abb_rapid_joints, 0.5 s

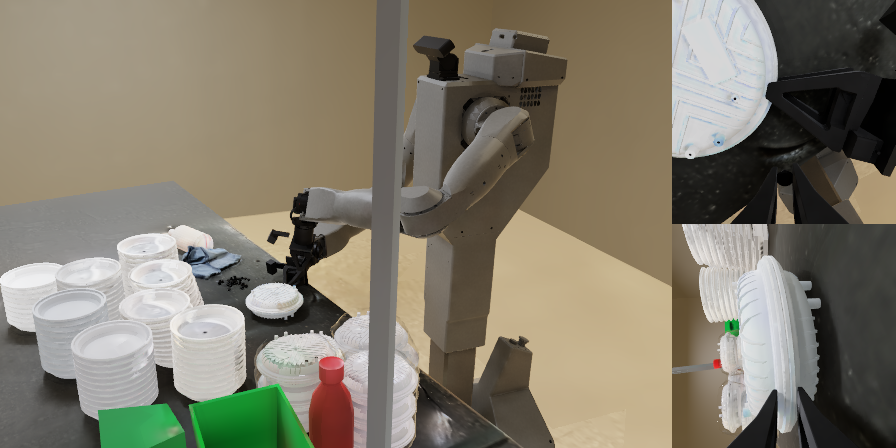R joints -8 -31 36 91 -117 -20 -1, 580 -29 37, 61 76 -20, -13 -15 -98, 13. L joints 70 34 -92 -97 139 46 -59, 543 -4 111, 6 -17 -98, -43 -90 13, 10. Torso joints -112. Base. Camera 1034 1724 902, -31 -89 -34, -94 33 0
T_ROB_R: MoveAbsJ [-8.4,-30.7,35.8,90.5,-116.6,-20.3,-1.2], vmax, fine, tool0;
T_ROB_R: g_MoveTo 12.8;
T_ROB_L: MoveAbsJ [70.4,34.2,-91.7,-97.5,139.5,45.7,-59.3], vmax, fine, tool0;
T_ROB_L: g_MoveTo 10.2;
Set_torso [-112.4];
Set_base [0.0,0.0,0.0];

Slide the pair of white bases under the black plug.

T_ROB_R: MoveAbsJ [-3.5,-35.6,34.0,93.4,-116.6,-20.7,2.2], vmax, fine, tool0;
T_ROB_R: g_MoveTo 0.0;
T_ROB_L: MoveAbsJ [73.6,29.8,-97.2,-93.6,139.5,44.5,-59.3], vmax, fine, tool0;
T_ROB_L: g_MoveTo 5.8;
Set_torso [-100.0];
